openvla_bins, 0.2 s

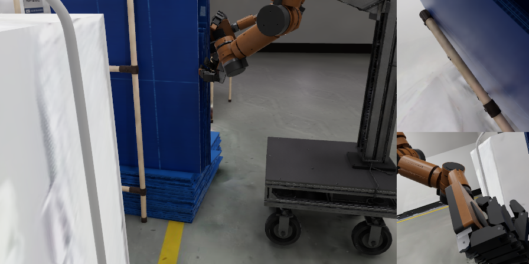R 40 -457 1833, -24 41 -88, 48 -74 -47, 141, tips -89 -47 166, -174 -199 126, -151 -223 122, -37 -91 43, -18 -109 36. L 1 -293 1759, -97 -8 22, 23 -43 87, 0, tips -102 88 133, -84 93 129, -43 76 100, -37 91 43, -18 109 35. Base. Camera 1162, 0 -94 -34

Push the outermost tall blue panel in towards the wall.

128 128 128 129 127 128 238 128 128 128 128 128 128 128 128 128 128 128 128 128 128 128 127 128 128 128 128 127 0 128 128 128 128 128 128 128 128 128 128 128 128 128 128 128 128 128 128
